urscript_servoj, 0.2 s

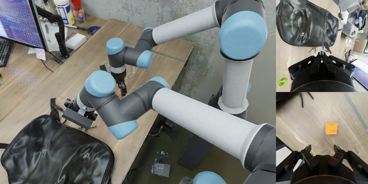R joints -173 -73 108 -124 -90 -41, 524 -53 119, -1 -1 -100, 75 -67 0, 84. L joints -203 -97 121 -140 -75 -119, 539 241 273, 49 8 -87, 86 14 50, 1. Camera 162 474 923, 27 -54 -80, -89 -45 1
servoj([-3.0238, -1.2789, 1.8775, -2.1588, -1.5755, -0.7231]) # right
rq_move(2) # right
servoj([-3.5408, -1.6943, 2.1144, -2.4472, -1.3053, -2.0692]) # left
rq_move(252) # left

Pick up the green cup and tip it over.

servoj([-3.0579, -1.5402, 2.1805, -2.2077, -1.5755, -0.7560]) # right
rq_move(1) # right
rq_move(255) # left
